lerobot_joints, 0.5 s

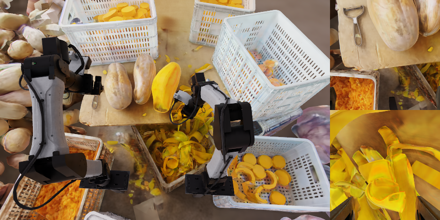R joints 10 101 67 -47 -15 -53, 334 -129 430, 11 27 -96, 90 -43 -2, 61. L joints 13 78 97 -84 7 12, 276 274 672, 44 -2 -90, -1 -100 1, 98. Camera -126 -32 1214, 51 1 -86, 5 -100 1
{"right_j1.pos": 9.9, "right_j2.pos": 101.1, "right_j3.pos": 67.2, "right_j4.pos": -46.7, "right_j5.pos": -14.7, "right_j6.pos": -53.0, "right_grip.pos": 62, "left_j1.pos": 13.3, "left_j2.pos": 77.8, "left_j3.pos": 97.4, "left_j4.pos": -84.1, "left_j5.pos": 7.1, "left_j6.pos": 12.3, "left_grip.pos": 100}

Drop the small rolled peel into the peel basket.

{"right_j1.pos": 11.4, "right_j2.pos": 103.8, "right_j3.pos": 64.7, "right_j4.pos": -40.7, "right_j5.pos": -13.8, "right_j6.pos": -50.5, "right_grip.pos": 57, "left_j1.pos": 13.3, "left_j2.pos": 77.8, "left_j3.pos": 97.4, "left_j4.pos": -84.1, "left_j5.pos": 7.1, "left_j6.pos": 12.3, "left_grip.pos": 100}
